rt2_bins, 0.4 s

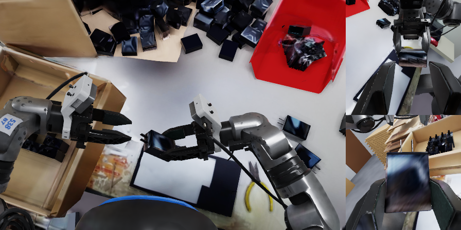R 225 13 189, -20 97 -12, 86 12 -49, 42. L 242 84 231, -3 -95 -30, -87 -12 48, 37. Camera 91 -8 753, 33 1 -94, 4 -100 0

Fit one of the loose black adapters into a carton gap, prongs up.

0 128 128 128 128 128 128 255 127 128 126 129 129 128 143
